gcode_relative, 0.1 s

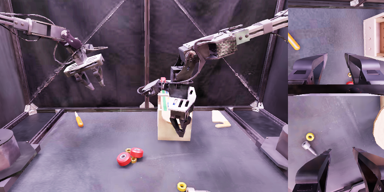R 4 -84 135, 9 -1 -100, 92 -39 9, 35. L 245 202 196, 32 -38 -87, -15 -92 35, 35. Camera -467 43 409, 94 -4 -34, -4 -100 0

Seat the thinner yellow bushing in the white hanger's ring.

T1 G91 G1 X-16.9 Y0.7 Z-16.3 A0.1 B0.9 C-1.9 S36.5
T2 G91 G1 X0.0 Y0.0 Z0.0 A0.0 B0.0 C0.0 S34.5
